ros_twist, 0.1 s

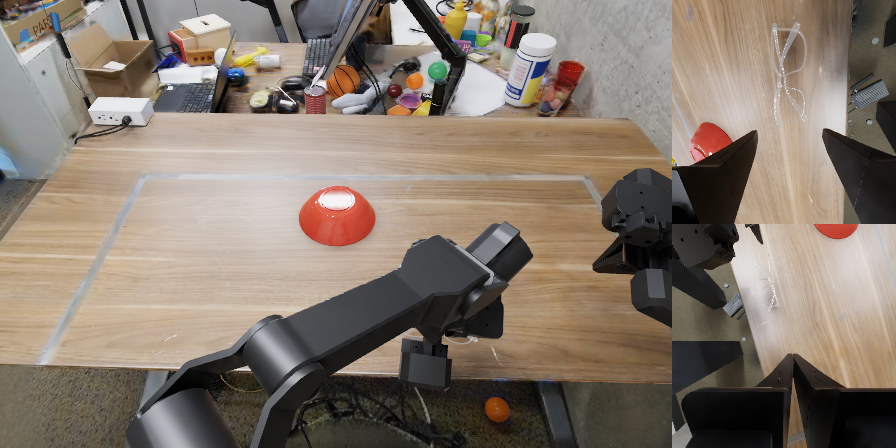R 342 -290 224, 24 32 -92, 94 -31 14, 0. L 341 -79 100, 44 -2 -90, -89 13 -43, 60. Camera 21 38 641, 68 1 -73, 1 -100 0

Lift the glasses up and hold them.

right_twist: {linear: {x: 0.000, y: 0.000, z: 0.000}, angular: {x: 0.00, y: 0.00, z: 0.00}}
right_gripper: {position: 0.000}
left_twist: {linear: {x: 0.025, y: -0.005, z: -0.073}, angular: {x: 0.00, y: 0.00, z: 0.00}}
left_gripper: {position: 0.060}
